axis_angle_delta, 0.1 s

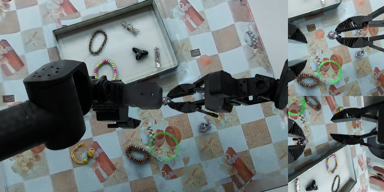R 366 -74 79, 21 79 -57, 97 -25 1, 15. L 357 28 97, -12 -34 -93, -95 31 0, 32. Camera 196 48 1018, 21 -5 -98, -26 -97 0

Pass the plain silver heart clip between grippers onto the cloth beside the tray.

right position: 0.6 -1.3 -3.6; rotation: 0.98 0.00 -0.22 2.1; gripper: 0.0
left position: -2.3 1.1 -1.1; rotation: -0.22 0.14 -0.97 4.3; gripper: 3.3
